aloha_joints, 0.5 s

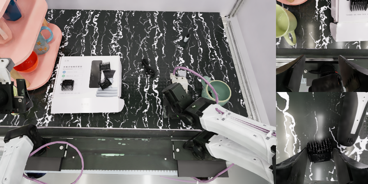R joints 39 57 17 -23 19 30, 166 -216 18, 54 4 -84, 9 -100 1, 48. L joints 22 32 48 -73 11 18, 119 329 176, 57 1 -82, 1 -100 0, 64. Camera -103 -67 724, 45 0 -90, 2 -100 1
[0.382, 0.558, 0.834, -1.273, 0.200, 0.306, 0.74, 0.688, 0.991, 0.294, -0.395, 0.325, 0.528, 0.56]

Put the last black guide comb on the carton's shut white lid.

[0.382, 0.558, 0.834, -1.273, 0.200, 0.306, 0.75, 0.709, 0.888, 0.437, -0.619, 0.292, 0.492, 0.06]
